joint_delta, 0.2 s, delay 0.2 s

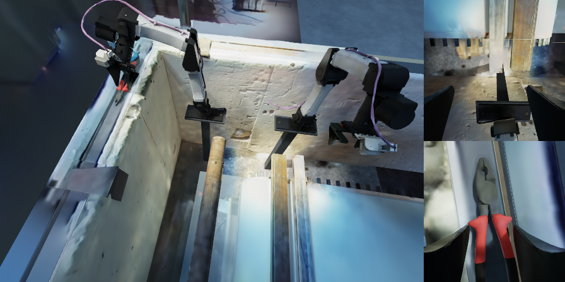R joints -86 96 114 -88 -47 -69, 125 -563 933, 75 -18 -63, -17 -98 8, 52. L joints 11 86 111 -88 4 9, 272 294 928, 46 1 -89, 1 -100 -1, 87. Camera 664 -124 1549, -48 -6 -88, -14 99 1

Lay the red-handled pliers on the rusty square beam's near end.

R499483538497452506458
